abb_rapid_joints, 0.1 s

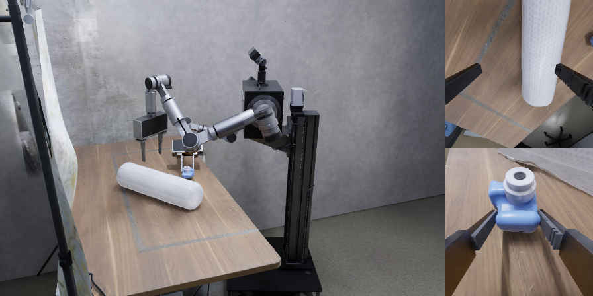R joints 130 -106 -92 -67 41 99 -73, 454 57 43, -7 78 -62, 100 8 0, 49. L joints -159 -78 119 -85 -50 134 -9, 569 365 245, 5 -5 -100, -55 -84 1, 92. Torso joints 642. Base. Head 0 46. Camera 250 1910 841, 1 -94 -34, -100 -1 0
T_ROB_R: MoveAbsJ [130.3,-106.0,-91.9,-67.1,41.0,98.7,-73.0], vmax, fine, tool0;
T_ROB_R: g_MoveTo 48.5;
T_ROB_L: MoveAbsJ [-158.7,-77.8,118.6,-84.5,-50.4,134.4,-8.6], vmax, fine, tool0;
T_ROB_L: g_MoveTo 92.0;
Set_torso [641.5];
Set_base [0.0,0.0,0.0];
Set_head [0.0,45.7];

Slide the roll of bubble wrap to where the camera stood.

T_ROB_R: MoveAbsJ [130.0,-105.8,-91.9,-66.9,41.1,98.4,-73.4], vmax, fine, tool0;
T_ROB_R: g_MoveTo 6.4;
T_ROB_L: MoveAbsJ [-159.3,-77.5,118.4,-84.1,-50.6,134.6,-8.2], vmax, fine, tool0;
Set_head [0.0,45.6];
